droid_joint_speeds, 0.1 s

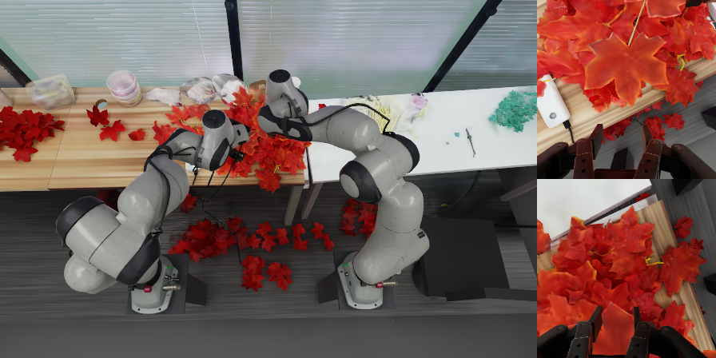R joints 28 23 4 -102 -1 126 145, 559 -76 197, 1 1 -100, -93 38 0, 40. L joints 37 -19 -75 -137 -23 138 5, 420 105 230, 16 -6 -99, -44 -90 -2, 51. Camera -175 -14 1323, 41 -3 -91, -2 -100 2

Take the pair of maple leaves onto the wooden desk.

[0.02, -0.01, -0.03, -0.01, 0.02, 0.00, -0.04, 0.75, -0.03, 0.08, 0.02, 0.01, 0.12, 0.03, -0.09, 0.41]
